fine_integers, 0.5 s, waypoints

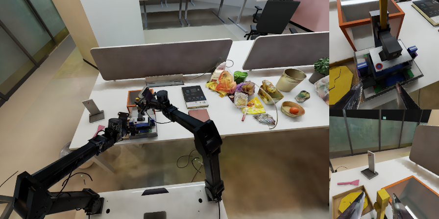R 480 62 259, 49 86 -13, 87 -49 1, 36. L 366 115 168, 76 -30 -58, -34 -94 4, 49. Camera -89 -68 831, 64 -3 -77, -9 -100 -3
47971,6159,25925,-16966,-9944,-14950,3586,36617,11493,16838,25999,-4221,13210,4930

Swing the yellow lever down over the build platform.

46137,7506,25704,-17524,-9986,-14695,3624,37881,15075,16145,22565,-8324,12960,5028
